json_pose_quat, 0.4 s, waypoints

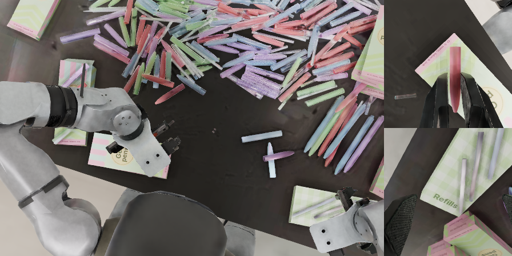R 159 -285 73, 3 -6 -100, 77 64 -2, 82. L 154 100 52, -23 -33 -92, -82 57 0, 10. Camera 92 -3 951, 15 5 -99, 32 -95 0
{"right": {"position": [0.159, -0.285, 0.073], "rotation": [0.025, 0.425, 0.905, -0.021], "gripper": 0.082}, "left": {"position": [0.154, 0.100, 0.052], "rotation": [0.183, 0.452, -0.868, 0.093], "gripper": 0.010}}

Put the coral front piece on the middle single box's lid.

{"left": {"position": [0.150, 0.096, 0.044], "rotation": [0.185, 0.443, -0.873, 0.090], "gripper": 0.000}}
